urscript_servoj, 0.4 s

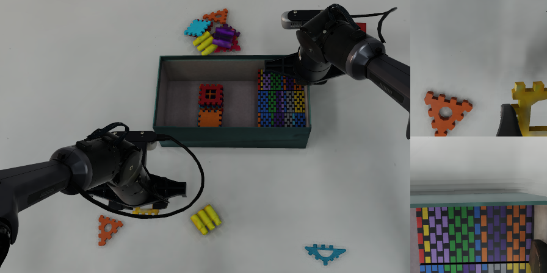R joints 30 130 -101 -13 54 38, 449 -91 77, 24 -1 -97, -1 -100 0, 2. L joints -27 94 -36 1 35 -29, 206 205 65, 0 1 -100, 2 -100 -1, 47. Camera -12 24 856, 40 9 -91, 3 -100 -8
servoj([0.5232, 2.2701, -1.7694, -0.2341, 0.9347, 0.6601]) # right
rq_move(249) # right
servoj([-0.4742, 1.6441, -0.6359, 0.0253, 0.6195, -0.5102]) # left
rq_move(136) # left

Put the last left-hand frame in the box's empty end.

rq_move(255) # right
servoj([-0.4803, 1.6323, -0.6554, 0.0148, 0.6375, -0.5037]) # left
rq_move(167) # left
